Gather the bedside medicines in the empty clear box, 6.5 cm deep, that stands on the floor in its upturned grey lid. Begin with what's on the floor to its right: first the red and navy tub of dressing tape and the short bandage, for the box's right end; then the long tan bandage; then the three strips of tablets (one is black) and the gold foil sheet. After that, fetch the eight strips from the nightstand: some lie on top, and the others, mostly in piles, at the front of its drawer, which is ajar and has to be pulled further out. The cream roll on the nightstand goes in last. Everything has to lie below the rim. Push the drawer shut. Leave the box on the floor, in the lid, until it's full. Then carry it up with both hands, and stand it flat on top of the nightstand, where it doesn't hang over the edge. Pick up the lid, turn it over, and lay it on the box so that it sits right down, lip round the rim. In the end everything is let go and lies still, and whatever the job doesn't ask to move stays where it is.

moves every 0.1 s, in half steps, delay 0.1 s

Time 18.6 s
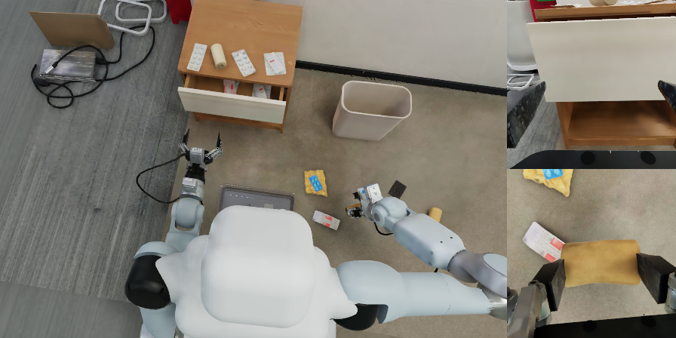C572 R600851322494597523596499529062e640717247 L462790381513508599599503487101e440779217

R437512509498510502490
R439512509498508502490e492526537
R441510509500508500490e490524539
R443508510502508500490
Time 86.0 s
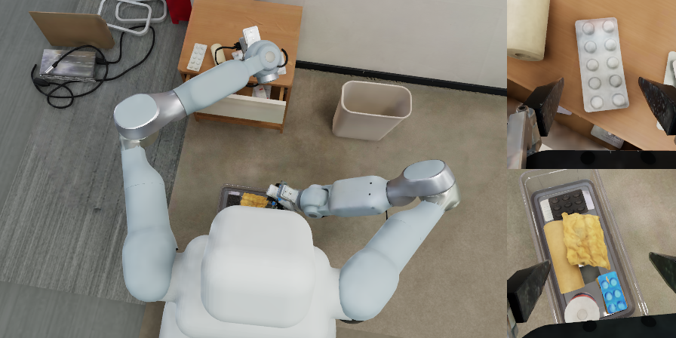C572 R519844332456586526540493591094e617716305 L496770430483585551595500532071e433701343

R516458502501510508500
R517462504501510508500
R517464504503510508500 Le504486500
R514472500503508506500 Le504484500
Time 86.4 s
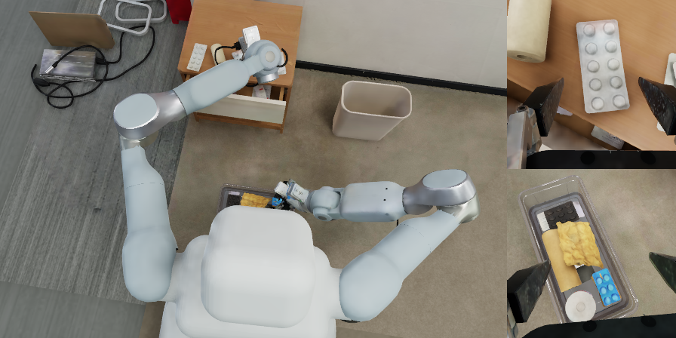C572 R523836333453583531547494588094e624712298 L496770430483585550595500532071e433700343

R512476501503506506500
R508480501500504504500
R506484501500504504500
R506486501
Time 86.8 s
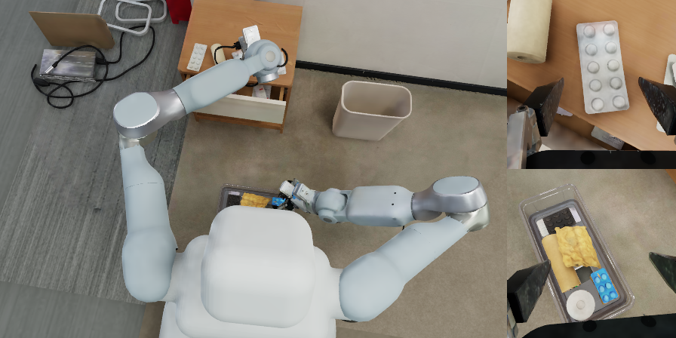C572 R525833333452581533551495586094e627710293 L496770430483584551595500532071e433699343

R508486501502504504500
R506484501
R506490501
R502494502
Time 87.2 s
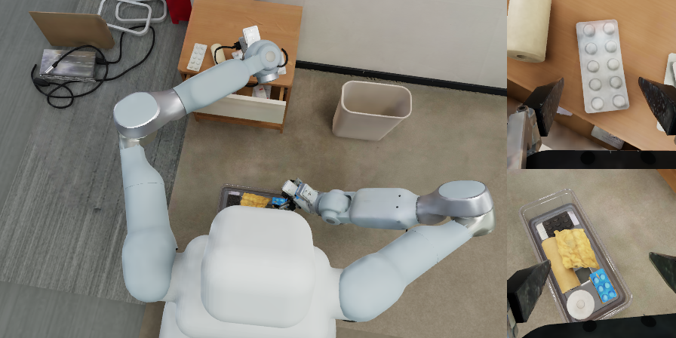C572 R526830333451580535553496585094e629709291 L496770430483584551595500532071e433699343

hold
hold
hold
hold
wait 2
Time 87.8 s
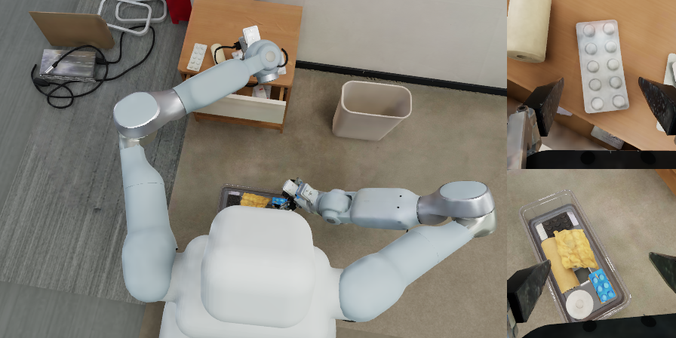C572 R526830333451580535553495585094e629709291 L496770430483584551595500532071e434699343

hold
L499514508
L500532516
L495532511
L494524503
L496510504
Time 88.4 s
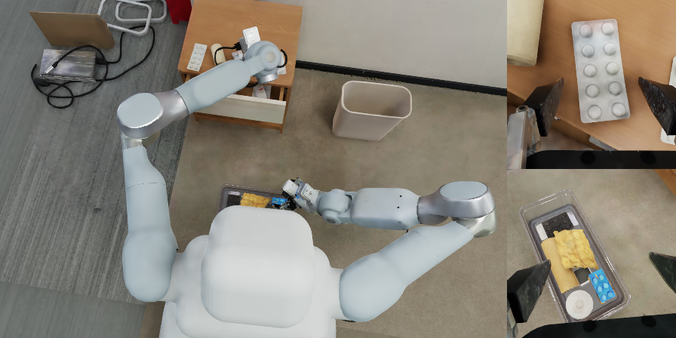C572 R526830333451580535552495585094e629709290 L496774433483584551595499532071e435700343

L496512502
L496514502
L498514502
L498512502498502502487
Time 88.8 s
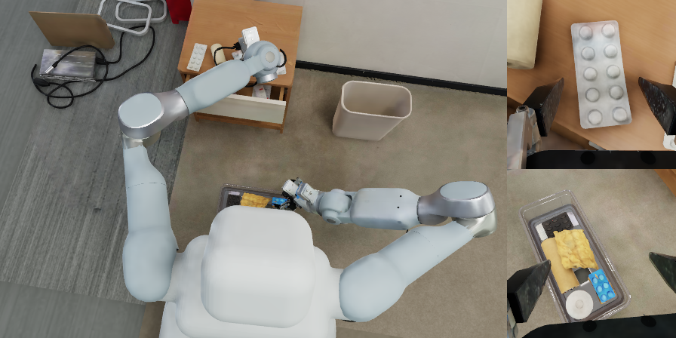C572 R526830333451580535552495585094e629709290 L496775434483584551595499533071e435701343

L498510500498502502487
L496510500498500500478
L498508498500500500485
L498508496498500500477
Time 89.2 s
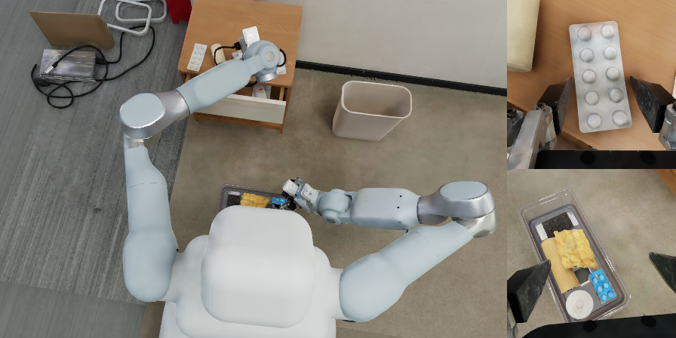C572 R526830333451580535552495585094e629709290 L496775434483584551595500532049e435701343

L497508494498500500484
L497482490498500500485
L496456484498500500485
L497434472500500500485
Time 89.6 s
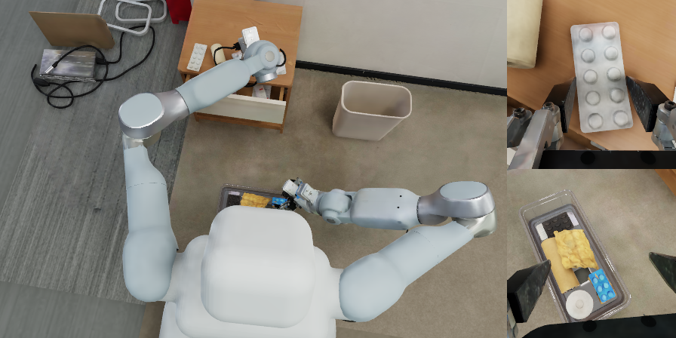C572 R526830333451580535552495585094e629709290 L495773432482585549595501532048e434699343

L498426460
L501454472
L503482494
L500500504
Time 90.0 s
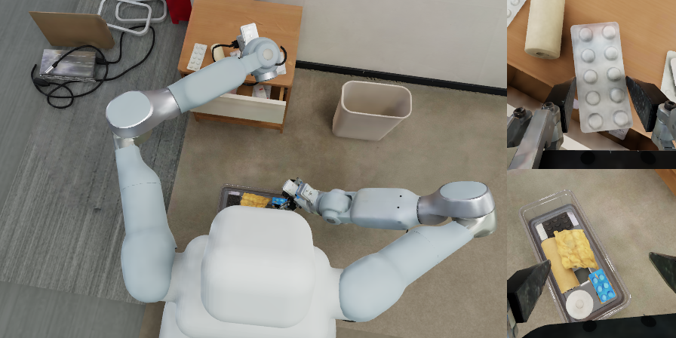C572 R526830333451580535552495585094e629709290 L495765427483585550595501532048e431696342

L499502506
L500500500
L500500500
hold
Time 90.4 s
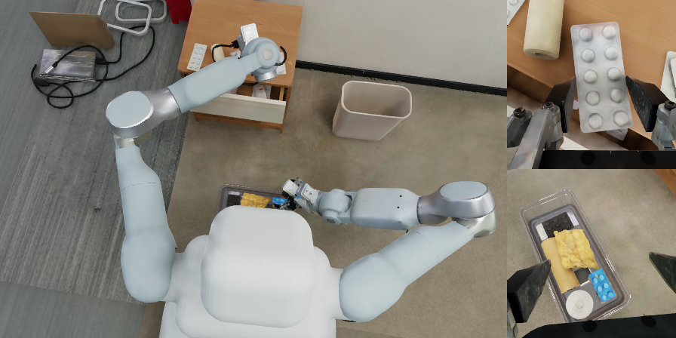C572 R526830333451580535552495585094e629709290 L495765427483585550595500532048e430696342

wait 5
L499500488
L497500474
L493502458500504500490
L494500448
L492500443
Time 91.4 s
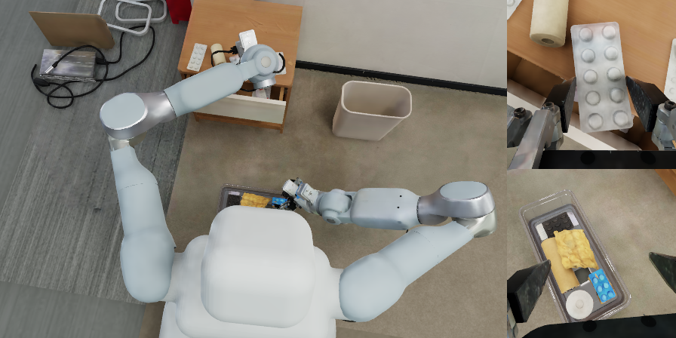C572 R526830333451580535552495585094e629709290 L493766420483585550595500532048e426696341

L495498440500504500490
L493498440500506500490e468478487
L493496440e470474487
L494496442500504502490
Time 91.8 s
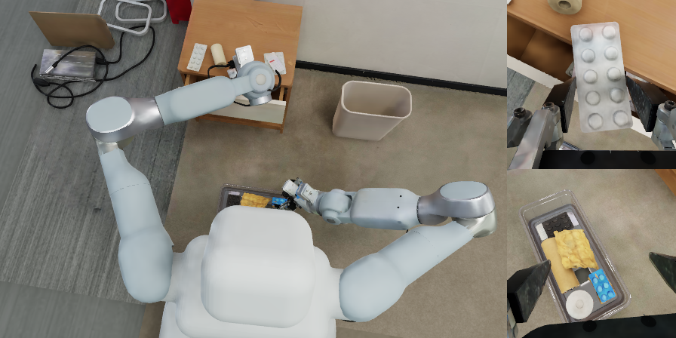C572 R526830333451580535552495585094e629709290 L492766408485585550596500530048e419694339

L493498440500504502490
L491500441500506500490
L491498441
L492500443e480472486
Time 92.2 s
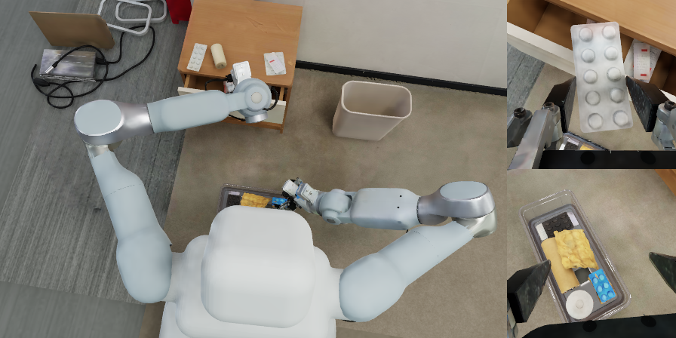C572 R526830333451580535552495585094e629709290 L490767397486585550596500527048e414692336

L494502442502504502490e485466488
L490510447502506502490
L492522447500508500490
L493532453500508500490
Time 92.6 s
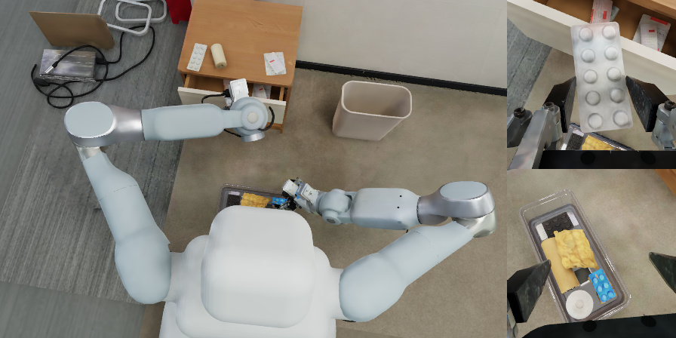C572 R526830333451580535552495585094e629709290 L489769386487585551597500524048e411689334

L495542454500508500490e491492493
L495550458498508500490e496492496
L490548467500508502490
L491548471500508502490
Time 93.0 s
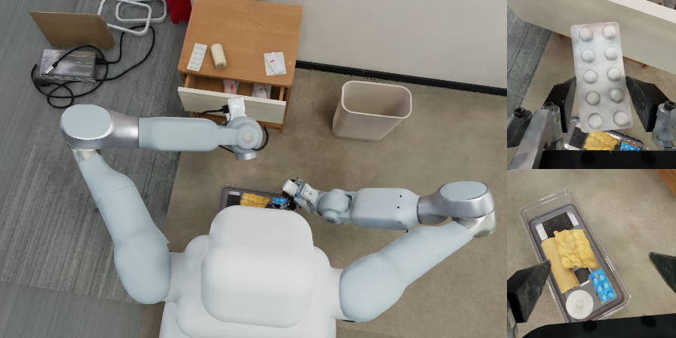C572 R526830333451580535552495585094e629709290 L488778379490584553598499519048e409690333

L494554464498508502490
L494554466498506500490
L494556466498506500490e504502502
L492554467498508500490e506498503
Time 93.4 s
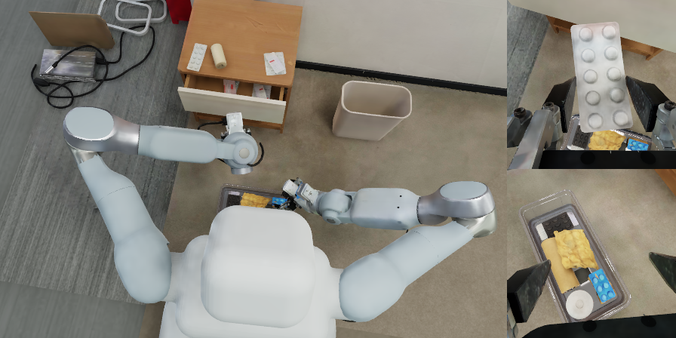C572 R526830333451580535552495585094e629709290 L487789372493585552599499515048e408693333

L493550469500510502490
L495550470500508502490
L494556464498506502490
L496554464498508500490
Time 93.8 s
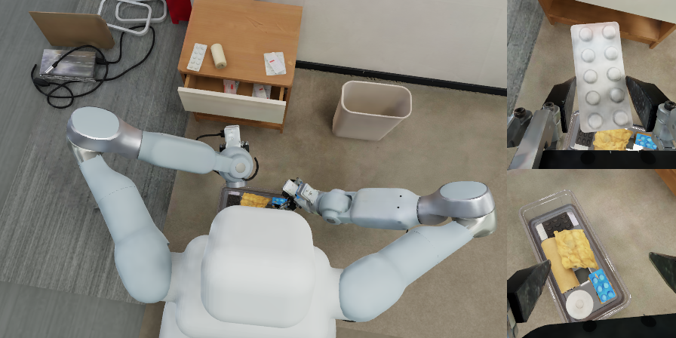C572 R526830333451580535552495585094e629709290 L486798367495584553600500509048e409695334

L496554464498508500490e511510507
L492554467498506502490e513512507
L494552468500508502490
L494554466498508500490
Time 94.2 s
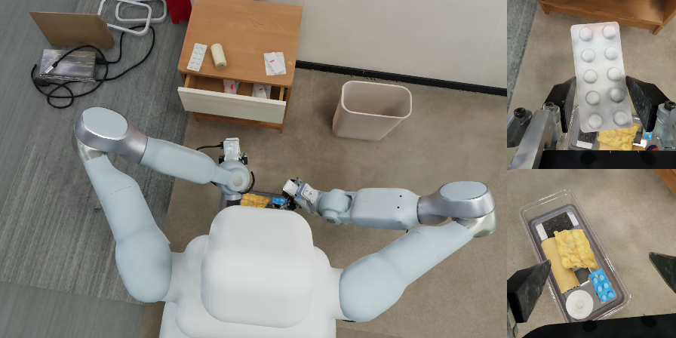C572 R526830333451580535552495585094e629709290 L486808362498584554600500504048e410699335

L494556462498508500490
L494554466498508502490
L494554464498508502490
L494554468500506500490
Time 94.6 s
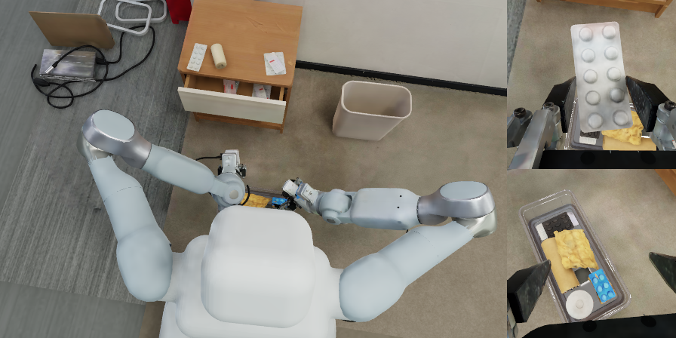C572 R526830333451580535552495585094e629709290 L485819355501585553600500498048e411705335

L493556469498506500490e493552493
L493556469498508502490e491556489
L491554469498506502490
L491554469498506502490
